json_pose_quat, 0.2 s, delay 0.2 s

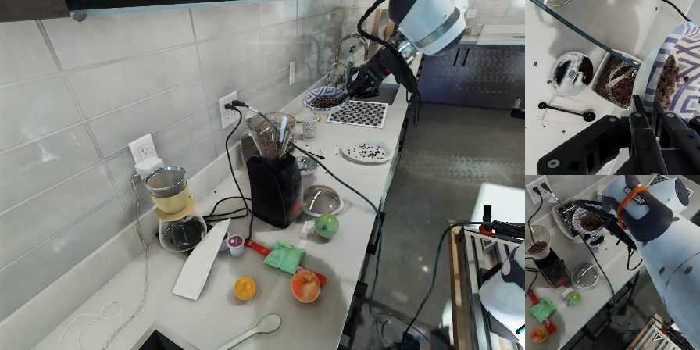R 489 -314 336, 67 13 -73, 65 37 66, 11. Camera 313 533 609, 42 -72 -55, -88 -47 -6
{"arm": {"position": [0.489, -0.314, 0.336], "rotation": [0.266, 0.502, 0.783, 0.252], "gripper": 0.011}}

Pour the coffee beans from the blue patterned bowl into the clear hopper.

{"arm": {"position": [0.550, -0.247, 0.389], "rotation": [0.259, 0.450, 0.821, 0.238]}}
